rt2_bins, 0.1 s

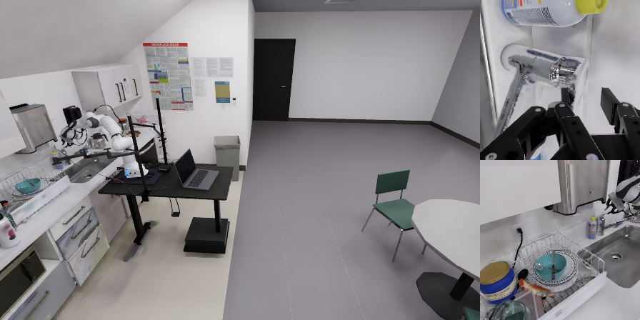R 827 -231 233, 68 -1 -73, 73 -1 68, 38. Camera -1224 1974 1231, 6 -89 -45, -100 -6 0

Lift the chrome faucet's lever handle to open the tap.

0 128 128 128 128 128 128 145
